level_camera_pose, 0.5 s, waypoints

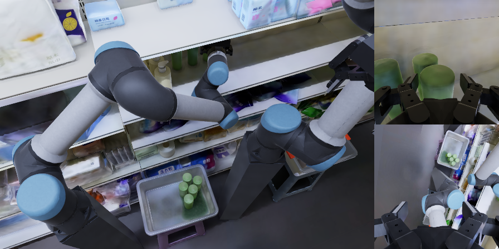R 270 337 236, -1 99 10, -58 -9 81, 85. L 128 788 900, 5 33 94, 100 -1 -5, 66. Camera 939, 0 85 52, 100 0 0
R567584309499599510442491581085 L532697475505533594600499495066

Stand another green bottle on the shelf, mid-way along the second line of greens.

R567584309499599510443491581085 L538711433502540591600499498066
